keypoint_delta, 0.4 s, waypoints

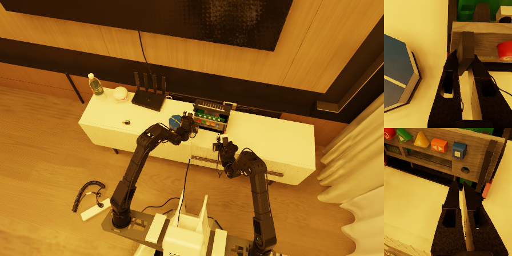R 164 1224 662, -11 26 96, 99 1 11, 2. L 8 1242 769, 23 55 81, 96 -1 -27, 8. Camera 1320, 1 86 51, 100 -1 0

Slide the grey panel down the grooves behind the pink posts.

R500500500495500499504500501 L500515500492501501507501497
